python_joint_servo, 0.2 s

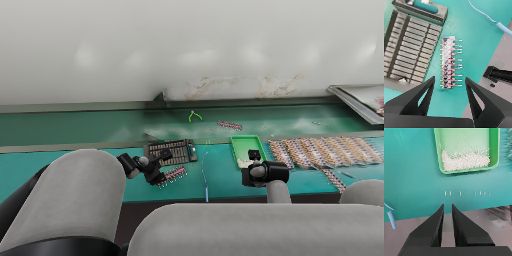R joints 34 6 -1 -139 -1 83 3, 374 -196 72, 36 -3 -93, -9 -100 0, 17. L joints 11 59 -18 -123 0 38 -41, 405 190 65, 20 -41 -89, -88 -47 1, 66. Torso joints 708. Base. Camera 63 59 711, 70 -1 -72, 0 -100 1
right.servo_j([0.598, 0.099, -0.010, -2.422, -0.021, 1.450, 0.048])
right.gripper.move(0.017)
left.servo_j([0.185, 1.027, -0.322, -2.151, 0.006, 0.658, -0.721])
left.gripper.move(0.066)
torso.move(0.708)
base.move(0.000, 0.000, 0.000)

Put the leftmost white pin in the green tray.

right.gripper.move(0.018)
left.gripper.move(0.068)
base.move(0.006, 0.003, 0.000)
